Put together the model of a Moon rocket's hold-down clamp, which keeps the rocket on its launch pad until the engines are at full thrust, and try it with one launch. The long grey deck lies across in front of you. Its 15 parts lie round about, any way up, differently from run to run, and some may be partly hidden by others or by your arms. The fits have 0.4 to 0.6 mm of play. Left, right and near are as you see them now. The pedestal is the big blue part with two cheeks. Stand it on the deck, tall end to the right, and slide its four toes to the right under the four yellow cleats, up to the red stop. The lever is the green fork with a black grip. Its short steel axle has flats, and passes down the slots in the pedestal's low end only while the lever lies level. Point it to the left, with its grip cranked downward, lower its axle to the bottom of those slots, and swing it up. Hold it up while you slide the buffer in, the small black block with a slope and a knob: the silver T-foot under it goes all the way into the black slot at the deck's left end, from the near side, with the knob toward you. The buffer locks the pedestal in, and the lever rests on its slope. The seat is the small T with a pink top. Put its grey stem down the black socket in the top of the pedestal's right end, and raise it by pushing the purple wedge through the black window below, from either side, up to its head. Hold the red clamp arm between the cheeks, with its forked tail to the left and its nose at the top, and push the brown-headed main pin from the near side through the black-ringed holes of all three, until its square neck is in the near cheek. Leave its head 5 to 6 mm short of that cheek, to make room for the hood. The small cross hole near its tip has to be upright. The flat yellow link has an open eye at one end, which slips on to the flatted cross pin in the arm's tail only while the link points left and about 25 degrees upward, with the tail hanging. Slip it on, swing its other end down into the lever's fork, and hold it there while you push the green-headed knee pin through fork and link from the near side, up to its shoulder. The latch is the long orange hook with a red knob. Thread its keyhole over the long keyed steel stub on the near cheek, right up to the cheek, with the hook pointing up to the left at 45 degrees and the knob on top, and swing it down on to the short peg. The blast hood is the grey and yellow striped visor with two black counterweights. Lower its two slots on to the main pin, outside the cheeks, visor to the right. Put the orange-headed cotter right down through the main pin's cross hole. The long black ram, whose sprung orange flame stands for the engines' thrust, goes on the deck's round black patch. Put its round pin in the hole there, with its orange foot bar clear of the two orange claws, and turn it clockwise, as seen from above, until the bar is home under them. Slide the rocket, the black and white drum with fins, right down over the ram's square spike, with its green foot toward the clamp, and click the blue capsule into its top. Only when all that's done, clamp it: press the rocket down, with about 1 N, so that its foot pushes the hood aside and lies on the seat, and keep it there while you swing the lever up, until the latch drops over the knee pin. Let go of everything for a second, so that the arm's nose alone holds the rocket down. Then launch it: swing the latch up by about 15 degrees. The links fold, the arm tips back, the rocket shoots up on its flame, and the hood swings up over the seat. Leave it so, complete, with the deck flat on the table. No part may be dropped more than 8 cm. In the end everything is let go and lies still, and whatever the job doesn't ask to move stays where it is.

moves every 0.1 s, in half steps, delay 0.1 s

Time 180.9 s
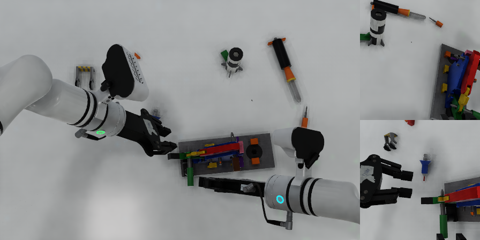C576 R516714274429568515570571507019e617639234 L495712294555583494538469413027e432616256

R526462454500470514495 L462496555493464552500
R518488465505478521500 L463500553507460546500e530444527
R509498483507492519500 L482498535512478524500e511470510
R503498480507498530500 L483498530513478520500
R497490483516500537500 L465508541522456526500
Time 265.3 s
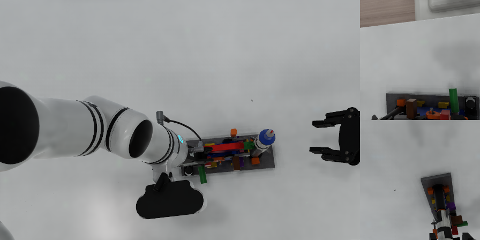C576 R559690291431571511485500401038e633618233 L511712283534594504407534490000e462585269

L499512496
hold
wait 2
L502502502
L508500503
L510498502
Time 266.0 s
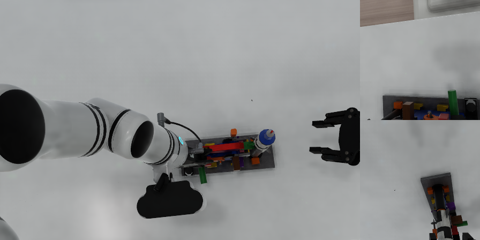C576 R559690291430571511485500401038e633618233 L511715283534594504407534490000e463588270

L512494500
L510492500
L510492500
L508492499
L508492499
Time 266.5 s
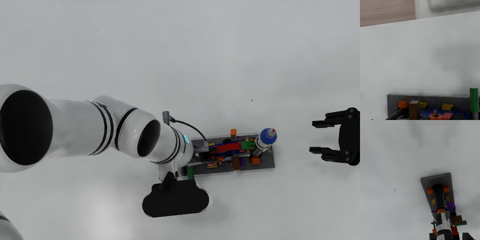C576 R559690291430571511485500401038e633618233 L513713283534594504407534490000e464587270

L506496499
hold
L498502498
L494504497
L492508499
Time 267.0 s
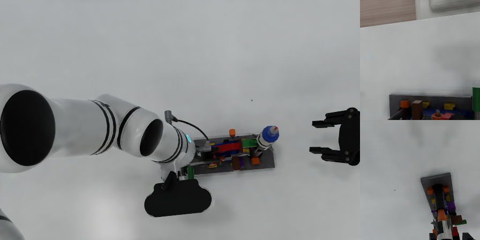C576 R559690291430571511485500401038e633618233 L514713283534594504407534490000e465587270

L490510498
L488508500
L486506500
L490502500
L494500499
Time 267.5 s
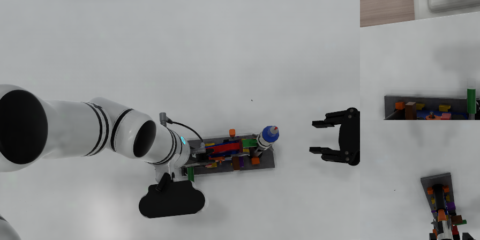C576 R559690291430571511485500401038e633618233 L511714283534594503407534490000e463588270

hold
hold
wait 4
L492480501
L484460499
L464446498502498500539
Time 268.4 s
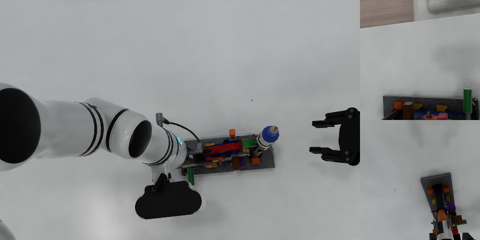C576 R559690291430571511485500401038e633618233 L510712282534594503407534490000e461586269

L448440495502500500539
L444450497500500500530
L451460500500498500511
L474480500
L492492499
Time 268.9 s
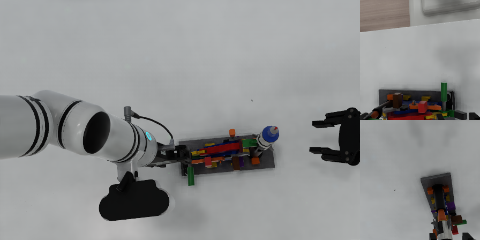C576 R559690291430571511485500401038e633618233 L499701282534594504407534490038e451575266

hold
hold
hold
hold
hold
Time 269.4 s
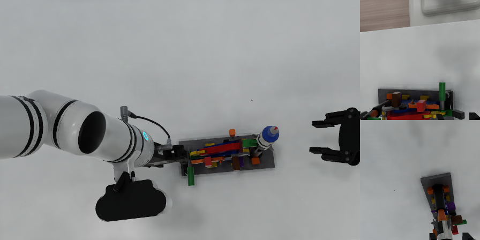C576 R559690291430571511485500401038e633618233 L498700281534594504407534489039e450574265

hold
hold
hold
hold
hold
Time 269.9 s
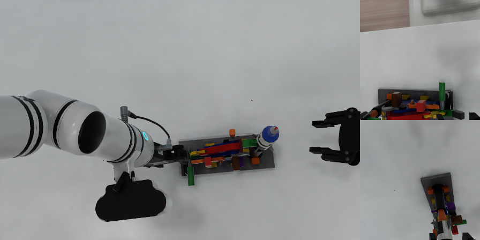C576 R559690291430571511485500401038e633618233 L498700281534594504407534489039e450574265

hold
hold
hold
hold
hold
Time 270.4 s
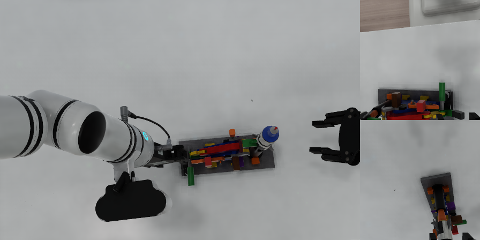C576 R559690291430571511485500401038e633618233 L498700281534594504407534489039e450574265

done
